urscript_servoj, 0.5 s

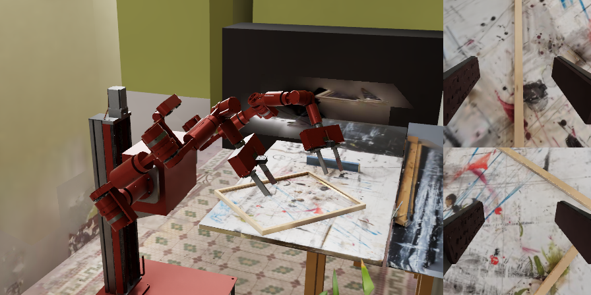R joints 38 83 6 -72 93 93 73, 513 -139 114, 57 8 -82, -7 -99 -15, 66. L joints -39 84 34 -42 -147 66 17, 689 164 80, 43 -44 -79, -71 -71 1, 65. Torso joints 360. Base. Head 5 45. Camera 848 -1619 804, -30 89 -34, 95 32 0
servoj([0.6562, 1.4465, 0.1089, -1.2489, 1.6176, 1.6215, 1.2777]) # right
rq_move(77) # right
servoj([-0.6849, 1.4603, 0.5980, -0.7344, -2.5694, 1.1465, 0.3028]) # left
rq_move(78) # left
set_torso([0.360])
set_base([0.000, 0.000, 0.0000])
set_head([0.0807, 0.7810])

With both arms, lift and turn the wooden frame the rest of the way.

servoj([0.6083, 1.6415, 0.2141, -1.0760, 1.6682, 1.9819, 1.7620]) # right
rq_move(77) # left
set_base([0.000, 0.000, 0.0007])
set_head([0.0796, 0.7787])
